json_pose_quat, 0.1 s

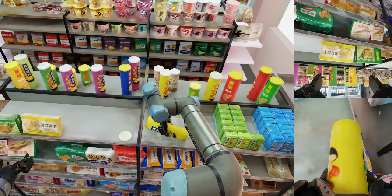R 686 -145 45, -6 -37 -93, -96 28 -5, 68. L 419 497 204, 85 26 -46, -29 96 1, 88. Camera 2 6 939, 72 -3 -69, -1 -100 3
{"right": {"position": [0.686, -0.145, 0.045], "rotation": [0.135, 0.584, -0.790, 0.133], "gripper": 0.068}, "left": {"position": [0.419, 0.497, 0.204], "rotation": [0.514, -0.123, 0.845, 0.078], "gripper": 0.088}}

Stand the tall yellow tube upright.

{"right": {"position": [0.684, -0.135, 0.090], "rotation": [-0.004, 0.513, -0.857, 0.057], "gripper": 0.050}}
